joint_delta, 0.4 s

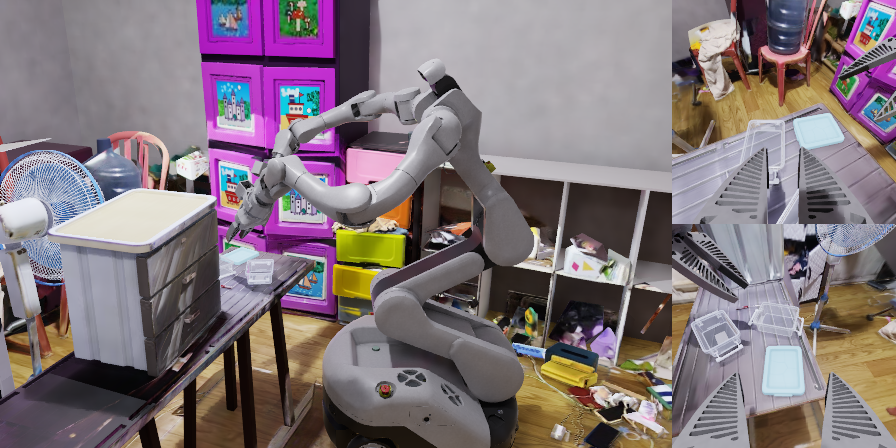R joints 25 -75 -94 -93 57 -22 37, 602 -249 122, 39 54 -75, 81 -58 0, 114. L joints 3 34 50 -100 -58 63 2, 628 -42 139, 46 -52 -72, -75 -66 0, 41. Base. Camera 330 1826 862, -2 -94 -34, -100 2 0

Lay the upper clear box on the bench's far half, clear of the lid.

R500500500500500500500502 L498500500500500499500501 B500500500
